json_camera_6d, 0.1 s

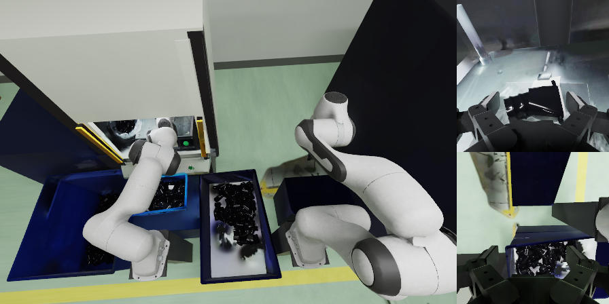R 357 -8 948, 3 52 86, 4 85 -52, 85. L -450 -294 1428, -28 -44 85, 96 -16 24, 85. Camera 1128, -2 -49 -87
{"right": {"position": [0.357, -0.008, 0.948], "rotation": [0.999, -0.052, -0.002, 0.043, 0.855, -0.517], "gripper": 0.085}, "left": {"position": [-0.450, -0.294, 1.428], "rotation": [-0.033, -0.883, -0.468, 0.958, -0.161, 0.237], "gripper": 0.085}}

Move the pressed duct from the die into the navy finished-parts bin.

{"right": {"position": [0.357, -0.008, 0.948], "rotation": [0.999, -0.052, -0.002, 0.043, 0.855, -0.517], "gripper": 0.085}, "left": {"position": [-0.449, -0.294, 1.426], "rotation": [-0.032, -0.882, -0.469, 0.958, -0.161, 0.236], "gripper": 0.045}}
